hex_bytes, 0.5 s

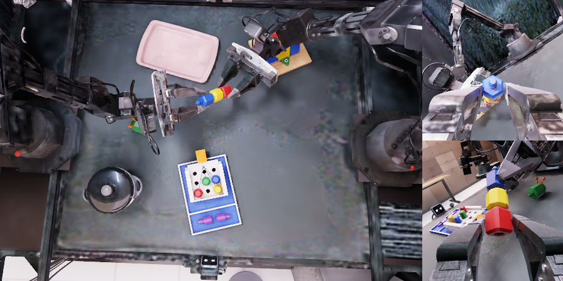R 36 611 222, -73 -6 -68, -66 32 68, 31. L -19 578 187, 100 -5 5, 7 59 -80, 25. Camera 708, 0 99 15, 100 0 0

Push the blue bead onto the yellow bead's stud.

8068017FA8048017FAB287B97FD849800800800C8C
